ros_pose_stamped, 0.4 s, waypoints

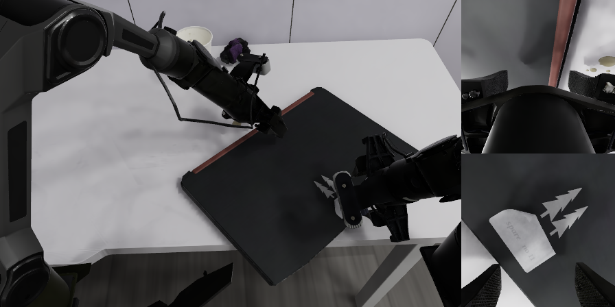R 135 -204 50, 43 8 -90, 89 12 44, 60. L 311 -60 49, 7 -60 -80, 76 55 -34, 80. Camera -184 36 593, 62 -3 -79, -8 -100 -2
right_pose: {position: {x: 0.1348, y: -0.2043, z: 0.0497}, orientation: {x: 0.638, y: 0.735, z: 0.179, w: 0.140}}
right_gripper: {position: 0.0603}
left_pose: {position: {x: 0.3108, y: -0.0603, z: 0.0492}, orientation: {x: 0.390, y: 0.864, z: -0.272, w: 0.164}}
left_gripper: {position: 0.0797}

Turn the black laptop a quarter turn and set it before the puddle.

right_pose: {position: {x: 0.1328, y: -0.2064, z: 0.0355}, orientation: {x: 0.641, y: 0.736, z: 0.173, w: 0.133}}
right_gripper: {position: 0.0595}
left_pose: {position: {x: 0.3065, y: -0.0592, z: 0.0322}, orientation: {x: 0.386, y: 0.868, z: -0.270, w: 0.159}}
left_gripper: {position: 0.0799}
